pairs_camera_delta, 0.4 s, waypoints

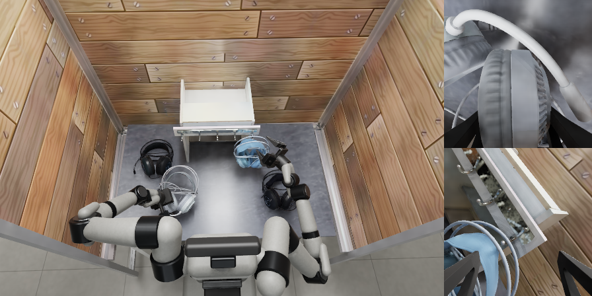R 179 -13 1173, -61 -65 45, 53 -76 -38, 74. L -265 255 1312, 19 32 93, -91 41 5, 51. Camera 1394, 2 -48 -88

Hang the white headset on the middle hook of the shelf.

R: position x=-5 y=-11 z=-27 rotation rx=-3.6 ry=-3.6 rz=-7.0 | L: position x=+17 y=-12 z=+1 rotation rx=+9.5 ry=+0.7 rz=+0.6 grip=-41
